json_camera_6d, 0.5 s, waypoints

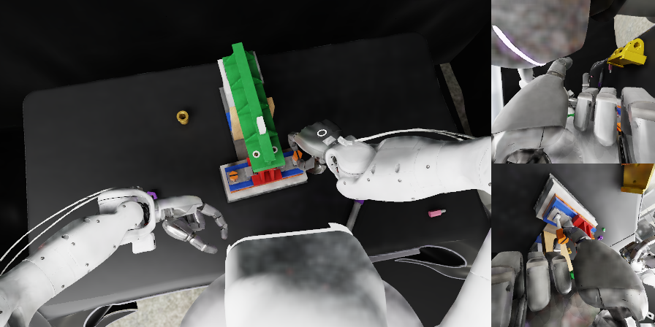R 127 -19 989, -17 26 95, 24 95 -21, 17, tips -41 -83 194, -39 -109 194, -23 -78 94, -2 -80 88, 17 -86 79. L -61 172 883, 68 73 7, 42 -46 78, 36, tips -54 73 191, -52 120 192, -27 82 91, -7 83 86, 12 89 76. Camera 1101, 0 -23 -97
{"right": {"position": [0.127, -0.019, 0.989], "rotation": [0.954, -0.195, 0.227, 0.244, 0.946, -0.214], "gripper": 0.017, "thumb": [-0.041, -0.083, 0.194], "index": [-0.039, -0.109, 0.194], "middle": [-0.023, -0.078, 0.094], "ring": [-0.002, -0.080, 0.088], "little": [0.017, -0.086, 0.079]}, "left": {"position": [-0.061, 0.172, 0.883], "rotation": [-0.603, 0.504, 0.619, 0.420, -0.459, 0.783], "gripper": 0.036, "thumb": [-0.054, 0.073, 0.191], "index": [-0.052, 0.120, 0.192], "middle": [-0.027, 0.082, 0.091], "ring": [-0.007, 0.083, 0.086], "little": [0.012, 0.089, 0.076]}}

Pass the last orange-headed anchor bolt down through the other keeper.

{"right": {"position": [0.127, -0.018, 0.995], "rotation": [0.955, -0.195, 0.226, 0.244, 0.946, -0.214], "gripper": 0.009, "thumb": [-0.041, -0.083, 0.194], "index": [-0.039, -0.109, 0.194], "middle": [-0.022, -0.078, 0.094], "ring": [-0.002, -0.080, 0.088], "little": [0.017, -0.086, 0.079]}, "left": {"position": [-0.061, 0.172, 0.883], "rotation": [-0.603, 0.504, 0.618, 0.419, -0.459, 0.783], "gripper": 0.038, "thumb": [-0.054, 0.073, 0.191], "index": [-0.052, 0.120, 0.192], "middle": [-0.027, 0.082, 0.091], "ring": [-0.007, 0.083, 0.086], "little": [0.012, 0.089, 0.076]}}
